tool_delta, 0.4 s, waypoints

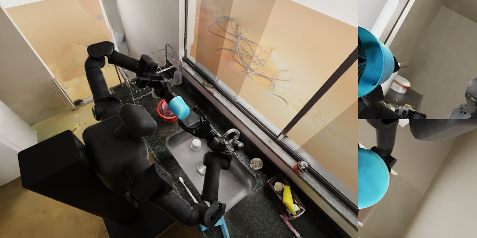R 15 667 535, -75 -47 47, 66 -58 47, 65. L -6 660 562, 57 0 -82, -41 87 -28, 0. Camera 1181, 0 81 59, 100 0 0

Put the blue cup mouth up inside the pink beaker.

R500500500500500500460 L500501524499500500500
